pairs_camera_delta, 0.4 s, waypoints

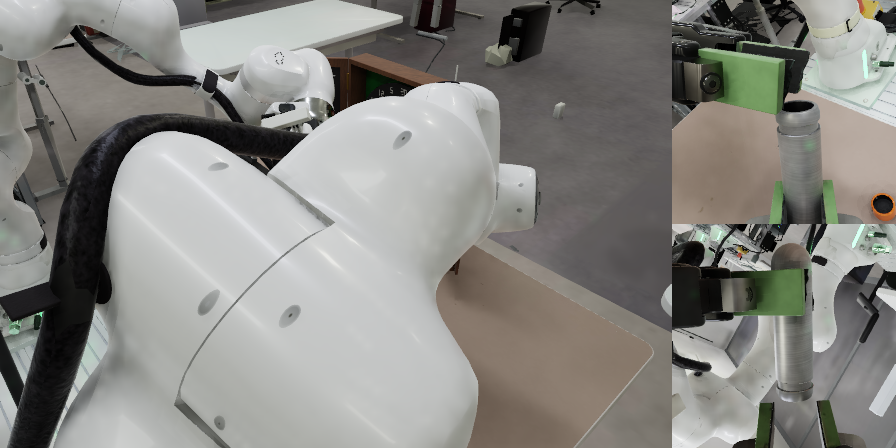R -54 -41 818, -87 -3 49, -23 91 -36, 25. L -44 -11 888, 2 89 -45, -96 13 23, 22. Camera 720, 0 -82 -58

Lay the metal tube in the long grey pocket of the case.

R: position x=+4 y=-15 z=-43 rotation rx=+1.5 ry=+0.4 rz=-1.7 grip=-1 | L: position x=+0 y=+0 z=+0 rotation rx=+0.0 ry=-0.1 rz=+0.0 grip=-22
